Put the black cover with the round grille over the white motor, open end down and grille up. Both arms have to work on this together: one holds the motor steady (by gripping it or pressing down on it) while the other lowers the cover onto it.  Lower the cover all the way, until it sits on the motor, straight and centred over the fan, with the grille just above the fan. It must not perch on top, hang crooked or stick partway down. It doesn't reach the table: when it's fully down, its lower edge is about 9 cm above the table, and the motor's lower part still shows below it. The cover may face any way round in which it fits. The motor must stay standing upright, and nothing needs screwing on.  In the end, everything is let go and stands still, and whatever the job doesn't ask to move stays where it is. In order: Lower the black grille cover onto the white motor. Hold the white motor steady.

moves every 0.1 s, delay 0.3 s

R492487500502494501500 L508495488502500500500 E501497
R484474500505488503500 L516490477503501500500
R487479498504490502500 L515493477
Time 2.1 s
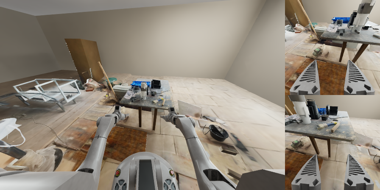C531 R567662414500563577600497502119e559605266 L449659414500562579600498502119e441605263 E500530

R488482498503491501500 L514494476503501500500
R483476499504489502500 L517492472504501500500
R483474499505488502500 L519492469503501500500
R484474499505488502500 L518491469503500500500
R485473499505488502500 L519490469504500500500
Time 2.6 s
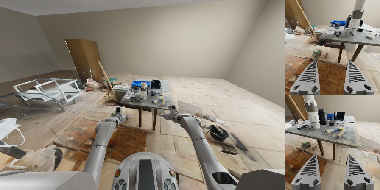C531 R561652414485558580598501518119e565606264 L456654406501557582600498500119e443606254 E500530

R486472500505489502500 L519491469504501500500
R488472501506489502500 L518491468503501500500
R486471501506488503500 L518490468504501500500
R487471501505489502500 L518490469504501500500
R488471502505489502500 L518491469503500500500
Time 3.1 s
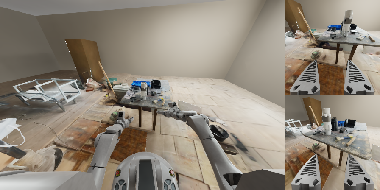C531 R551639412466551579592503538119e575606264 L466648392503552586600498498119e447607237 E500530

R486470502506488503500 L518490469503500500500
R488471503506489502500 L517490469504501500500
R487471502506489502500 L517491469504501500500
R487472502505489502500 L516492470503501501500
R489476502504491502500 L514492474502501500500
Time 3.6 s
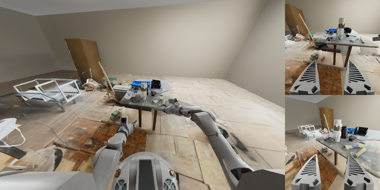C531 R543626412447542574582504557119e583604267 L476642378504545589600498497119e449604222 E500530

R492480502504493501500 L510494480502500500500
R491484501503494501500 L508495485
R491486500503494501500 L507496487502500500500
R492488500502495501500 L505496490
R494490500502496501500 L504498491
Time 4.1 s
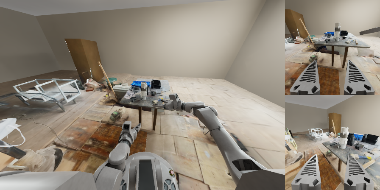C531 R537615412435535567572502569119e587601272 L483638367505541591600498496119e448599210 E500530

R494491500502496501500 L504499492501501501500
R495493500501497501500 L503497494
R496494500501497501500 L503498494
R495494500 L503498495
R495494500501498500500 L503497495
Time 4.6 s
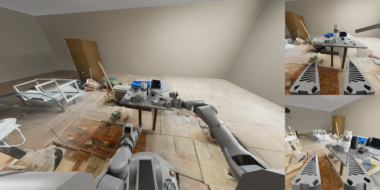C531 R534610412430532564567501574119e589600275 L486636363505538592600499495119e448597206 E500530

R495495500501498500500 L502498496
R497497500 L501498497
R498498500 L500498499
R498498499
R498499499
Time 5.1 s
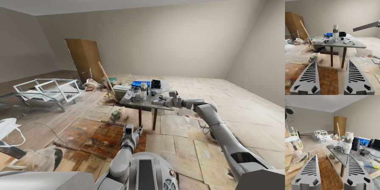C531 R533608412428531562565500576119e589599277 L487635361505539592600499495119e448596204 E500530

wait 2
B505499500
B510498500
B515497500
B519497500
B521496500
B521496500
B521495500
B521495500
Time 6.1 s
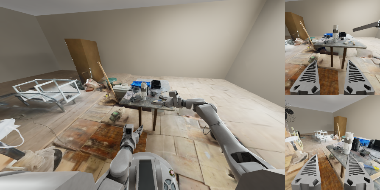C531 R533608412427531562565500576119e589599277 L487635360505538592600499495119e448596204 E500530

B521495500
B521495500
B521495500
B521495500
B521495500
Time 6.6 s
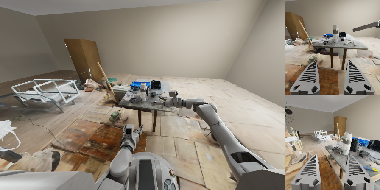C531 R533608412427531562565500576119e589599277 L487635360505538592600499495119e448596204 E500530

B521495500
B521495500
B521495500
B522495500
B522495500
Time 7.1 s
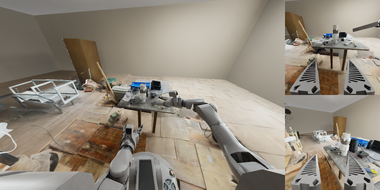C531 R533608412427531562565500576119e589599277 L487635360505538592600499495119e448596204 E500530

B522495500
B521495500
B521495500
B521496500
B521496500
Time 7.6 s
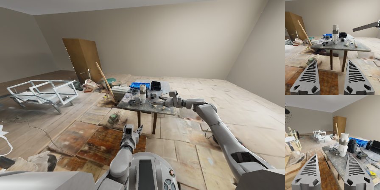C531 R533608412427531561565500576119e589599277 L487635360505538592600499495119e448596204 E500530

B521496500
B521495500
B521495500
B521495500
B521495500
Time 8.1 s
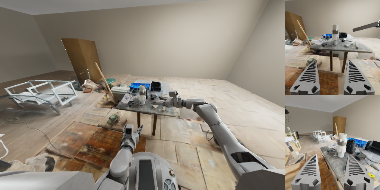C531 R533608412427531561565500576119e589599277 L487635360505538592600499495119e448596204 E500530

B521495500
B522495500
B522495500
B522495500
B521495500
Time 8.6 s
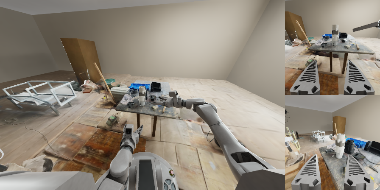C531 R533608412427531561565500576119e589599277 L487635360505538592600499495119e448596204 E500530

B521495500
B521495500
B521495500
B521495500
B521495500
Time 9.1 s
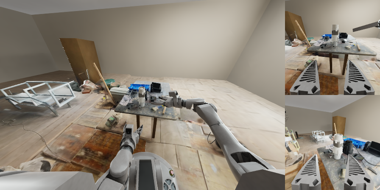C531 R533608412427531561565500576119e589599277 L487635360505538592600499495119e448596204 E500530

B521495500
B521495500
B521495500
B521496500
B521496500
